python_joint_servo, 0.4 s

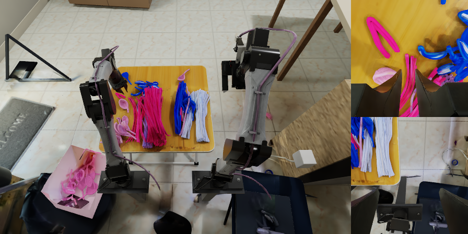R joints -11 85 112 -88 -5 -10, 273 -254 325, 49 0 -87, 1 -100 1, 87. L joints 10 130 110 -55 4 -22, 471 268 63, 28 -2 -96, 50 -85 17, 18. Camera -187 -39 914, 50 2 -87, 0 -100 -2
right.servo_j([-0.185, 1.483, 1.948, -1.532, -0.087, -0.176])
right.gripper.move(0.087)
left.servo_j([0.178, 2.269, 1.921, -0.952, 0.074, -0.390])
left.gripper.move(0.018)

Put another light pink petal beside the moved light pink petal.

left.servo_j([0.140, 2.026, 1.649, -0.943, -0.002, -0.252])
left.gripper.move(0.019)
